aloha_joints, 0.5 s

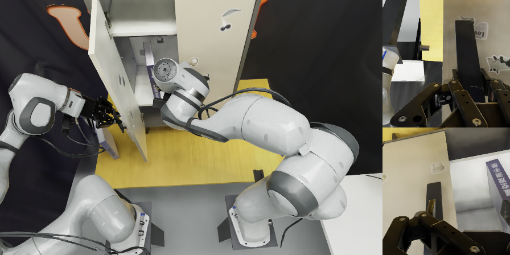R joints 25 -16 14 -132 -23 135 68, 460 23 547, 48 -4 -88, 22 97 7, 87. L joints -50 -76 55 -149 18 106 63, 334 256 555, 7 -64 -76, 99 11 0, 32. Camera -154 -5 1313, 49 -3 -87, -7 -100 -1
[-0.870, -1.320, 0.959, -2.595, 0.310, 1.842, 1.108, 0.36, 0.438, -0.282, 0.242, -2.306, -0.398, 2.358, 1.180, 0.99]

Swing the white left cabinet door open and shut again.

[-0.835, -1.322, 0.902, -2.688, 0.311, 1.968, 0.969, 0.00, 0.439, -0.342, 0.121, -2.405, -0.205, 2.301, 1.052, 1.00]
